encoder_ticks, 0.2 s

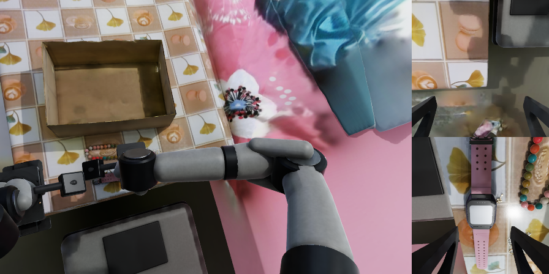R joints -50 32 -78 -118 14 80 -33, 317 -32 59, -1 0 -100, 100 -7 -1, 56. L joints -54 73 -76 -142 -5 58 -59, 288 176 131, -5 -1 -100, -100 -1 5, 90. Camera 213 5 798, 19 -32 -93, -26 -93 27
1479,2407,1157,701,2202,2954,1667,56,1432,2875,1189,436,1985,2711,1382,90

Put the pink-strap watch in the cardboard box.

1470,2401,1139,720,2259,2937,1730,56,1432,2875,1189,436,1985,2711,1382,89
